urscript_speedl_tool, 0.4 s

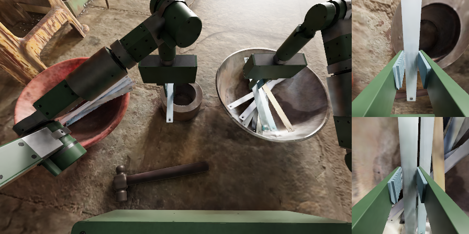R 301 489 366, 1 99 13, 100 -1 1, 23. L -21 457 311, 1 100 1, 100 -1 -1, 21. Camera 579, 0 90 43, 100 0 0

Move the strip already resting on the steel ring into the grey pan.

speedl(in_tool([-0.002, 0.003, 0.014, -0.01, -0.01, 0.02]), a=5) # right
rq_move(139) # right
speedl(in_tool([0.012, 0.039, 0.025, 0.00, 0.00, 0.00]), a=5) # left
rq_move(255) # left
